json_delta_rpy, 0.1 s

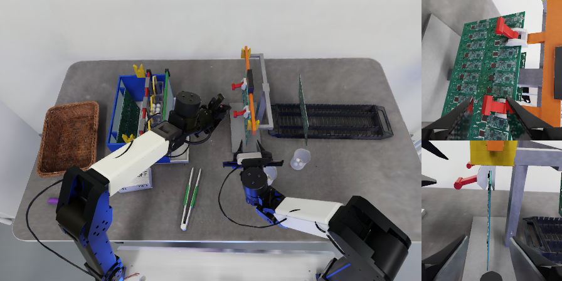R 373 -85 153, 98 4 -17, 4 -100 0, 41. L 454 -9 201, 61 -64 -47, 19 -46 87, 31. Camera -7 5 870, 47 4 -88, 4 -100 -2

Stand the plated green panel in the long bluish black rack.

{"right": {"grip": 0.44}, "left": {"position": {"x": 0.8, "y": -0.3, "z": -1.3}, "rotation": {"roll": -1.0, "pitch": 0.5, "yaw": 0.1}, "grip": 0.34}}
